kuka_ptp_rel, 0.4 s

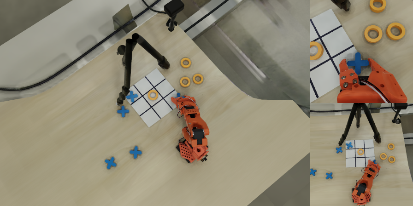R joints 32 -27 74 9 91, 163 -91 13, 49 -29 -82, -53 -85 -1, 45. Camera -36 199 1166, 21 -16 -96, -62 -78 0

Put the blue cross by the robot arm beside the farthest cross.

PTP_REL {A1 -0.18, A2 -3.84, A3 -1.60, A4 4.73, A5 -0.02}
GRIP(14.1)
